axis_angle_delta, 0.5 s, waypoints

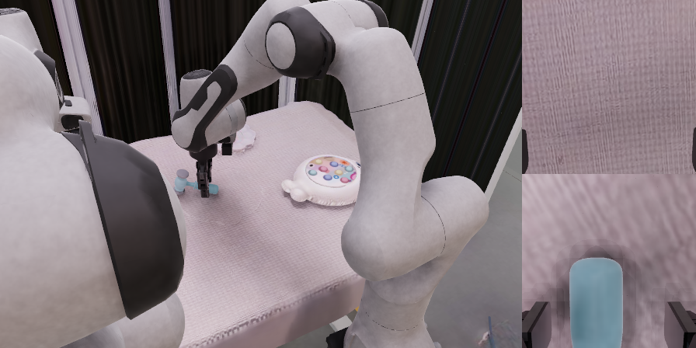R 591 -98 32, -2 0 -100, -91 42 1, 59. L 318 250 297, -3 1 -100, -100 2 3, 85. Camera -366 187 827, 72 -34 -61, -42 -91 1

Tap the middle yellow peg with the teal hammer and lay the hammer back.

right position: 0.8 0.2 -0.7; rotation: 0.24 -0.71 0.66 1.2; gripper: 5.9
